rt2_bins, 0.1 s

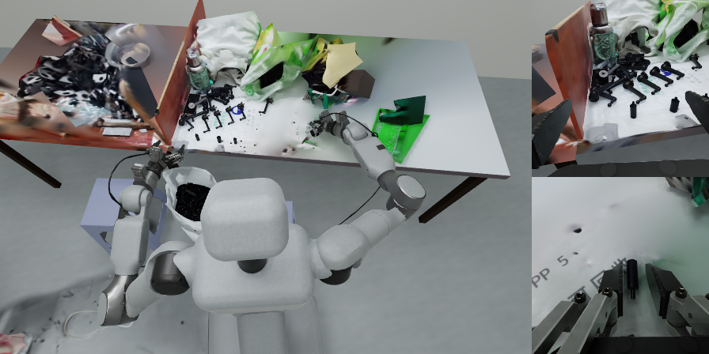R 734 -297 13, 68 40 -61, 51 -86 0, 25. L 543 322 176, 93 -27 -24, -27 -96 0, 100. Camera -166 -37 1136, 48 -1 -88, -5 -100 -2

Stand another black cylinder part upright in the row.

0 128 128 128 128 128 128 201 128 128 128 128 128 128 0
